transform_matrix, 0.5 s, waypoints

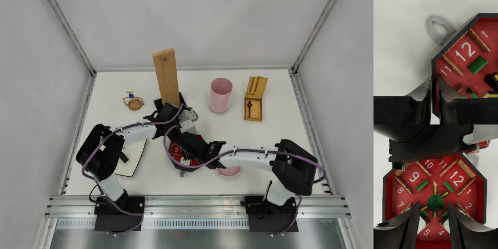R 221 22 97, 64 38 -66, 51 -86 1, 35. L 301 61 51, 28 -50 -82, -85 -52 2, 5. Camera -160 2 970, 49 3 -87, 0 -100 -3
right matrix: 0.566 0.515 0.644 0.221 0.345 -0.857 0.382 0.022 0.749 0.006 -0.663 0.097; gripper: 0.035
left matrix: 0.436 -0.854 0.284 0.301 -0.694 -0.520 -0.498 0.061 0.573 0.020 -0.819 0.051; gripper: 0.005

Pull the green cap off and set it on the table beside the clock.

right matrix: 0.562 0.506 0.654 0.223 0.343 -0.863 0.372 0.021 0.752 0.015 -0.659 0.097; gripper: 0.000
left gripper: 0.000
